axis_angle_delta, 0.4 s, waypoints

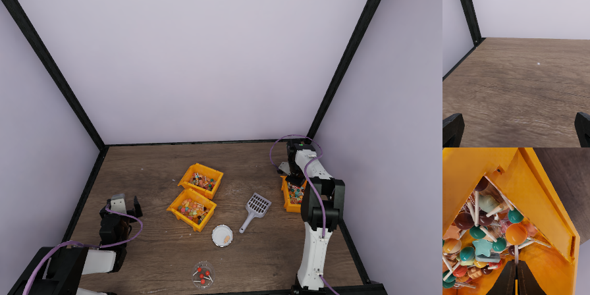R 434 -426 57, -1 -36 -93, 71 -66 25, 1. L 361 331 97, 95 21 -23, 20 -98 -5, 87. Camera -55 -30 873, 66 -5 -75, -5 -100 1

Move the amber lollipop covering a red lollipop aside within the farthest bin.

right position: -2.4 2.6 0.5; rotation: -0.40 -0.80 -0.45 2.3; gripper: 0.0
left position: 0.0 0.1 0.0; rotation: 0.80 -0.08 0.60 0.2; gripper: 8.8
